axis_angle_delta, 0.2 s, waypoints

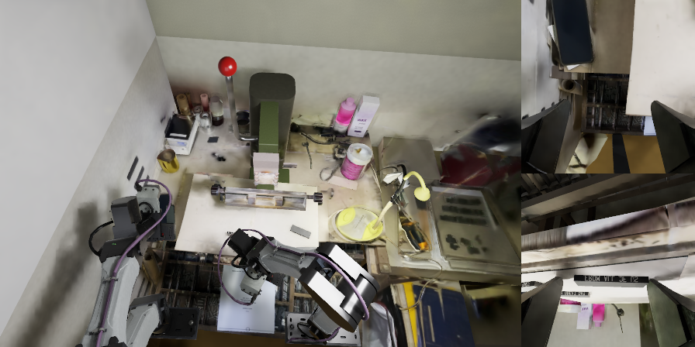R 222 -84 14, 28 -14 -95, 41 91 -1, 87. L 253 267 114, 70 -1 -71, 0 -100 1, 87. Camera -83 -37 947, 54 0 -84, 4 -100 2

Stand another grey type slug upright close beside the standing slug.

right position: 0.3 0.5 0.2; rotation: 0.96 0.00 -0.29 1.5
left position: 0.0 0.1 0.0; rotation: 0.61 0.13 -0.78 0.4; gripper: 8.7
